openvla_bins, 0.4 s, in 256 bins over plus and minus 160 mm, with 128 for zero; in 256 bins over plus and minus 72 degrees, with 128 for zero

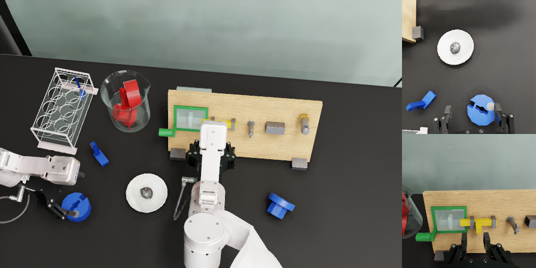R 23 14 981, 7 -63 78, 100 8 -3, 26. L -253 116 993, 54 36 76, -14 93 -34, 71. Camera 1007, 0 -44 -90

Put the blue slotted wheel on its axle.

128 128 128 128 128 128 93 115 137 127 120 124 129 254
